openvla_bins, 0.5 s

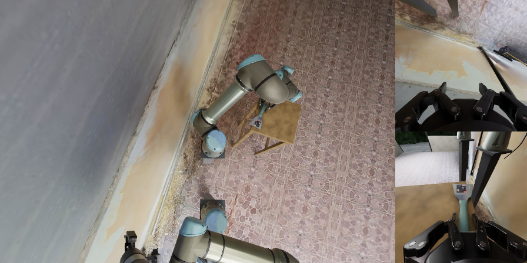R 488 -170 1366, -31 75 58, -89 -45 11, 46. L -280 458 713, -50 21 84, -3 96 -26, 87. Camera 1302, 0 -25 -97

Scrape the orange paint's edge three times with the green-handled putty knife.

128 129 131 128 128 129 133 128 128 128 128 128 128 255
